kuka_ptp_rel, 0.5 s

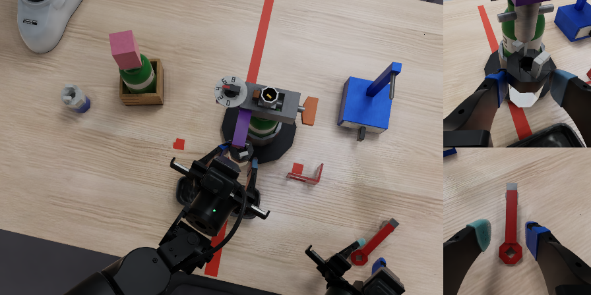R joints -34 7 -8 77 29 -26 36, 151 -232 48, 73 -46 -51, -53 -85 0, 35. L joints 3 -8 43 77 -6 21 -8, 265 8 97, 87 -28 -39, -31 -95 -1, 36. Camera 128 11 821, 19 4 -98, 19 -98 0

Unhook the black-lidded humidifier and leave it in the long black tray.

R: PTP_REL {A1 0.00, A2 0.03, A3 -0.05, A4 0.01, A5 0.02, A6 -0.03, A7 0.00}
R: GRIP(36.0)
L: PTP_REL {A1 11.77, A2 -6.24, A3 -1.75, A4 5.40, A5 -2.46, A6 2.51, A7 -9.48}
L: GRIP(0.0)
